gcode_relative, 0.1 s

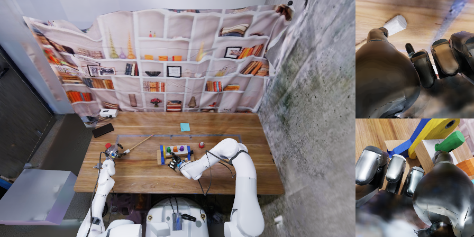R 541 52 99, 90 43 -13, 13 1 99, 27, tips 43 -148 238, 44 -186 237, 36 -146 143, 59 -145 137, 72 -151 119. L 605 415 49, 30 -37 -88, 77 64 -1, 42, tips -47 147 226, -45 201 224, -21 159 126, 2 160 127, 18 171 111. Camera -65 37 1289, 62 -3 -78, -2 -100 2

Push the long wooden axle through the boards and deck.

T1 G91 G1 X0.0 Y0.0 Z0.0 A0.0 B0.0 C0.0 S0.0
T2 G91 G1 X1.7 Y-2.0 Z-4.6 A0.1 B0.1 C-0.1 S43.9
